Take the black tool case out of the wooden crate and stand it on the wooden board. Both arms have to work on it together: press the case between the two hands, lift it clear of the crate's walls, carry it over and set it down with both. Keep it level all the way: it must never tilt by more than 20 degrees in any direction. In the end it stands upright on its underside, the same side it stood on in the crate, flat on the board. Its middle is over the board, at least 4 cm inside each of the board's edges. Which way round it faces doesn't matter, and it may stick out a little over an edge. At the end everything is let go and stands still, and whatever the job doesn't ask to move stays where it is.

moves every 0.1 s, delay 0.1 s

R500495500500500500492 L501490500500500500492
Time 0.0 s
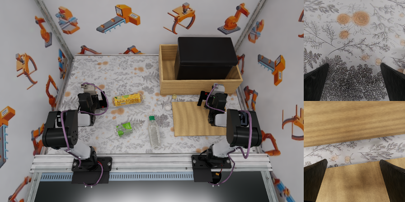C561 R587729388511544589599501487095 L415731388493547588600497509095

R500490500500500500492 L502481500500500500492
R501476499500500500479 L511456502501500500479
R502461501502500500483 L520431507503501500483
R504447504505498499474 L537419513505504500474
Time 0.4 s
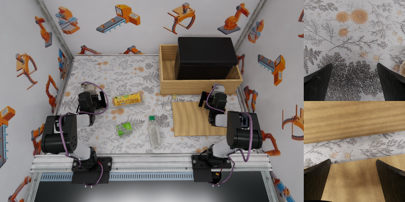C561 R587726386511546588599501487073 L419722388495547588600498507073

R506445506506496499483 L546425511504504500483
R509449503506492499474 L556445507502507500474
R509453501506489499482 L560456505502509501482
R510452502508486499474 L563459507506511500473
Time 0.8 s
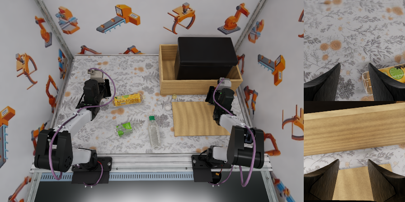C561 R591711387508539592599503490041 L439701393507540592600498493041

R508449504510484498483 L567456512509512499483
R510446507512483498475 L571459516511513498475
R510445508513482498483 L575463519512513498484
R514445510514481498482 L577465519514514497482
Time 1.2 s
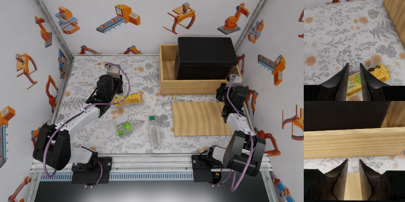C561 R597699389498530595600504501010 L463692395524534591597498475009

R516448511515481499491 L580460521516514495491
R519455515514481499500 L582458522518515494500
R520460517514480499500 L584457522519515492500
R522460521516480499500 L585461519519516492500
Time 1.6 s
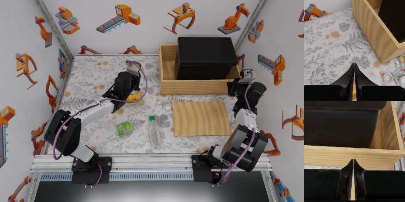C561 R606689392485521597599507514000 L490687400541525588591499458000

R525459523518481498500 L587464516518517491500
R523463522518482498500 L581466513518517490500
R520467520517483499500 L576468510517518489500
R515471517516485498500 L563470506515516490500
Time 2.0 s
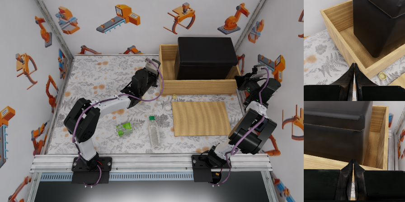C561 R615684399471508595596507528000 L515685404555513582583499444000

R513474514514487498500 L554472504513515491500
R509476509511490497500 L541473502511512492500
R507478506509493497500 L532475501510510493500
R504481503507496497500 L522478499508507494500
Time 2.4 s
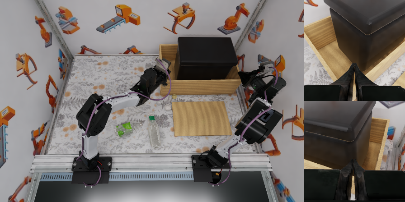C561 R618681403462500592592506538000 L526683405564505577577499436000

R504485502506498498500 L516481499507505495500
R505489502504499498500 L513483498506504496500
R505491502503499498500 L512483499506504496500
R506492502 L511485499505504497500
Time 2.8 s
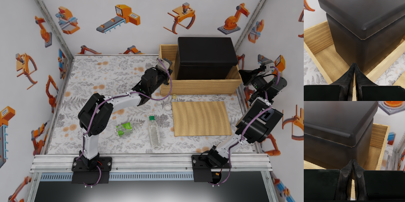C561 R618679403460497592592504540000 L528682405565503576576499435000

R506492502 L511485499505504497500
R506493502 L509487499505503497500
R503496501 L506491499503502498500
R501498501 L503496500
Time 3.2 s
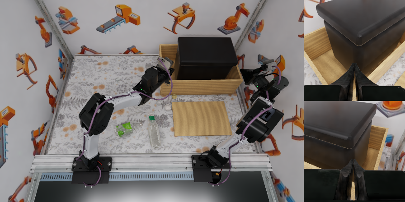C561 R619677404460496591591501540000 L530678405567498574574500433000

hold
hold
L499502501
L499502500
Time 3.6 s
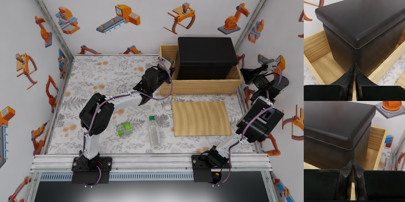C561 R620677404460496591591501541000 L531678405567497574574500433000

L499502500
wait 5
R502503512 L500504508499503501500
R504506524499498500500 L502506515499507501500
R504510547498496500500 L504507530499514502500
R501514563497494500500 L504509541498519503500
R495515571495494500500 L503511546496522504500
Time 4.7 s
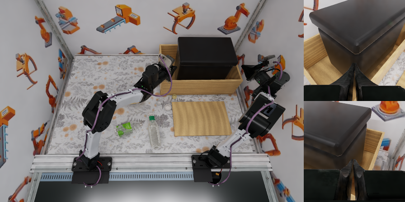C561 R622677416455495589589499545000 L533677413574495567567501426000

R494517572494496501500 L506514541495525505500
R494515561493498501500 L510517529493525506500
R495514553493499501500 L511519520492523507500
R496515536493500502500 L508520509492518507500
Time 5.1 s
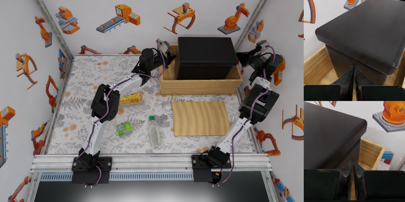C561 R620678437448497585585498552000 L535676429586495551551503414000

R498515526493501502500 L504520503492514506500
R499515514494502502500 L500520499492509505500
R499514508495503501500 L498518499493505504500
R498512505496502501500 L496516500494502504500
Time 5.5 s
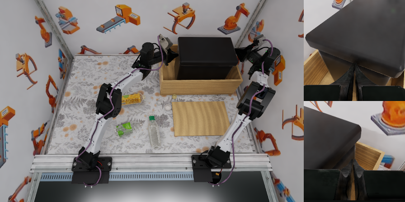C561 R620679443447499585585500553000 L537678429591498541541502409000

R498511504496502501500 L495514502495501503500
R497510504497502501500 L495512503495500503500
R497510504497502500500 L495512503495500503500
R497508504 L495511503496500502500
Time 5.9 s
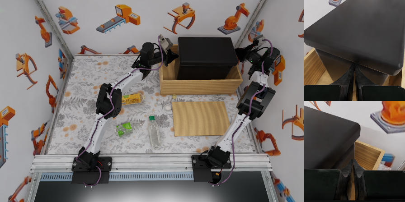C561 R620680443448500586586501552000 L537679429592500540540500408000

R498507502 L496508503497500502500
R500505501 L498505501
R501503500
R501502499
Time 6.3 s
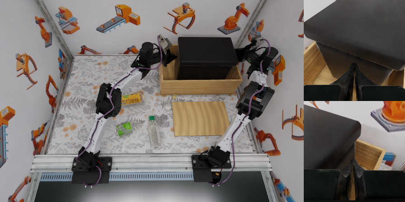C561 R620682444449502586586502551000 L536682430592503540540498408000

L501497499
L501497499
R501502499 L501497499
L501497500
L501497500
L501498500
L500500500
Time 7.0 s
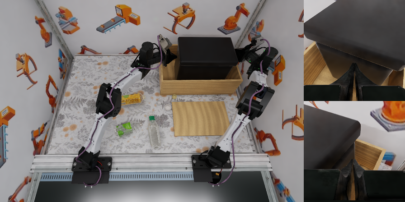C561 R620682444449502586586502551000 L536681430592503540540498408000

hold
R499502500
R495501501 L505501496
R491501502499498500500 L509502492500502501500
R487501503 L512502489499503501500
R483501504499497501500 L515503486499503501500
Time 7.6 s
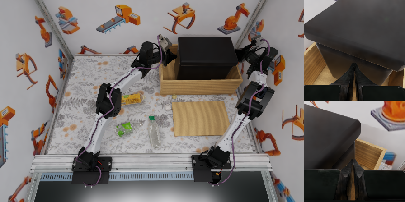C561 R619682444449502586586502551000 L536681430592503540540499408000

R480501502499495501500 L517502485499504500500
R481501500498494501500 L516501486499504500500
R476499497498491501500 L515498487501504499500
R466497496498488502500 L516494486502504498500
